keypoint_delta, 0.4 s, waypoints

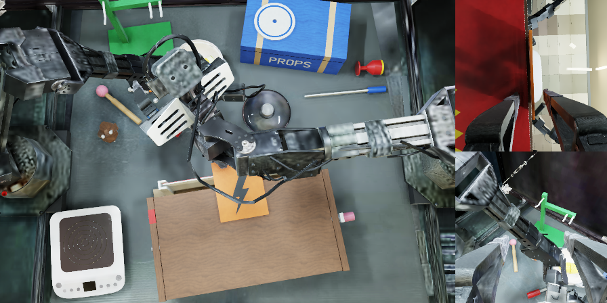R -119 607 258, -63 35 69, 74 -1 67, 63. L -19 826 150, 49 1 -87, 0 -100 -1, 27. Camera 949, -1 98 21, 100 1 0

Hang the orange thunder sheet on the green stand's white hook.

R501500499496499498502499504 L500504500501504500500495499
